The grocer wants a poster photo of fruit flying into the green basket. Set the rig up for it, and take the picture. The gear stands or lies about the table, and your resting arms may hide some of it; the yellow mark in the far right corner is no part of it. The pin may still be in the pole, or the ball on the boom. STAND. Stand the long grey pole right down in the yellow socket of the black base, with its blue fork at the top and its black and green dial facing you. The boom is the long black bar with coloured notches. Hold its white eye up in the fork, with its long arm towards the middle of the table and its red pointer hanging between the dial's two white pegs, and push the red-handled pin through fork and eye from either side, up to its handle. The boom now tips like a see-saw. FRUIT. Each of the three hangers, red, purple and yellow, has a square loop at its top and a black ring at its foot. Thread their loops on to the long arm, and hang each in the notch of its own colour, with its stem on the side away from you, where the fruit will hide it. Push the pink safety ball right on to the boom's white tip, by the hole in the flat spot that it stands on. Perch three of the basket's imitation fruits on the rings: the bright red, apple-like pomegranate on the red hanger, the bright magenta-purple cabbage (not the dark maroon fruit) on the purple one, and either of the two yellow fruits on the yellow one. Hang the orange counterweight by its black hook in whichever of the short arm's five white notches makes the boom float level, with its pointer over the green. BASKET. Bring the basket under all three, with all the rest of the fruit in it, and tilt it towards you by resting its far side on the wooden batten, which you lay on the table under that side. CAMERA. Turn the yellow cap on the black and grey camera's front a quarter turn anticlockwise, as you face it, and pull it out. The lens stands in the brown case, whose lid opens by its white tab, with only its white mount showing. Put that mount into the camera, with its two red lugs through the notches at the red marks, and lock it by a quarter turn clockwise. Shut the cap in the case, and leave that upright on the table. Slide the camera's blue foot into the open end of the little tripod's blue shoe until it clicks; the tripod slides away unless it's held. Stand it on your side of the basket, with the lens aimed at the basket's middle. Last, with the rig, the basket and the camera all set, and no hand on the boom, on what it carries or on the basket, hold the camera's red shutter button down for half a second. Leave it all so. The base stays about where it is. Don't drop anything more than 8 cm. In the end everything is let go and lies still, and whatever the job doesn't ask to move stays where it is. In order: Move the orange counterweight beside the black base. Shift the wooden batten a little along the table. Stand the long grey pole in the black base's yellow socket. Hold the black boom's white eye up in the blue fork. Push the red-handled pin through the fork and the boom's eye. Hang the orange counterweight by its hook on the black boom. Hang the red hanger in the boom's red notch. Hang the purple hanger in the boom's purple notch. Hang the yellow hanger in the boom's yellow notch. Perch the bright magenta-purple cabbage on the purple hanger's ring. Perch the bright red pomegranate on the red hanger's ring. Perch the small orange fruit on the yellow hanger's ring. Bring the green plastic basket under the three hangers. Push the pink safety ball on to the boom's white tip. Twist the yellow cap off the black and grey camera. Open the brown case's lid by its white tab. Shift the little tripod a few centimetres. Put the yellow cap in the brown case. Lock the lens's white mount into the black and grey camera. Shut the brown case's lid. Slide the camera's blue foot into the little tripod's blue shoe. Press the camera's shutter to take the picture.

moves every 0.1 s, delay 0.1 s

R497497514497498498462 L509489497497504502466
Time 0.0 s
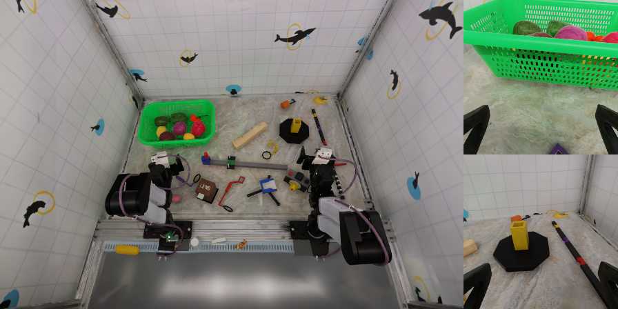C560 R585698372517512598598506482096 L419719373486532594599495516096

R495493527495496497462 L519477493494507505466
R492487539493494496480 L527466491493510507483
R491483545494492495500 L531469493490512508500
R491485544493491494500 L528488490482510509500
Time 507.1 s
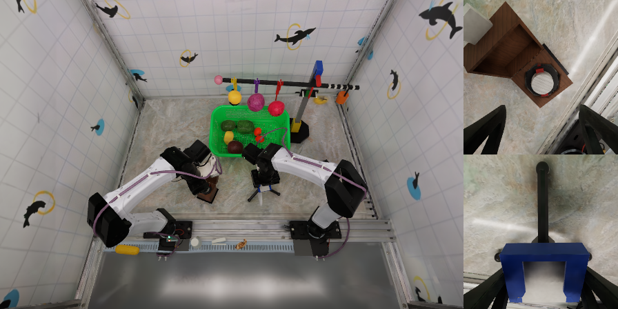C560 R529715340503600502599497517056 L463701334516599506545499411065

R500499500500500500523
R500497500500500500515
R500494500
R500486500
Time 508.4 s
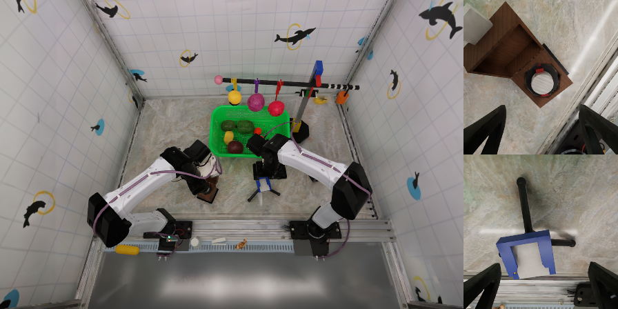C560 R534705343505600502600495497078 L463701334516599506545499411065

R536492504501528497500
R537494503501528496500
R537494502502529497500
R536494502502529497500
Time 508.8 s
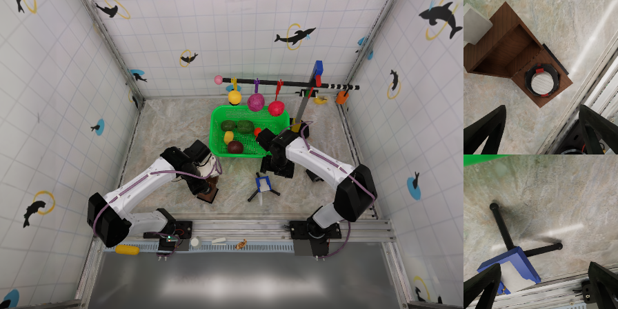C560 R543704347508600503595494469078 L463701334516599506545499411065

R536494502502529497500
R536494503502528497500
R536495501501528496500
R536495501501528496500
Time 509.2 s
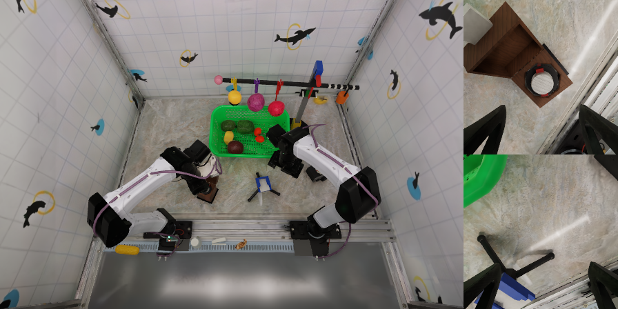C560 R553704350511599502580493441078 L463701334516599506545499411065

R535494500501528496500
R535494500501528496500
R535494500501528496500
R535495500501528497500
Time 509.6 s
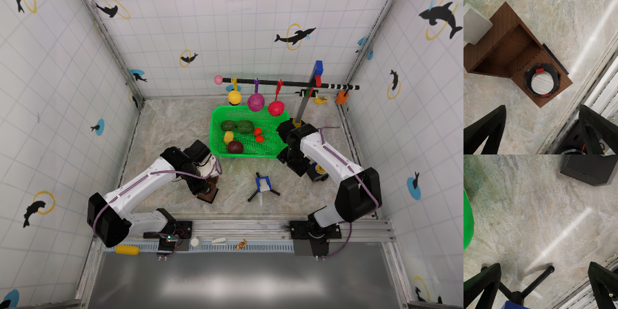C560 R561704353513599501563492423078 L463701334516599506545499411065

R534495500501528497500
R533495500501528496500
R532495500501528496500
R532496501501528496500
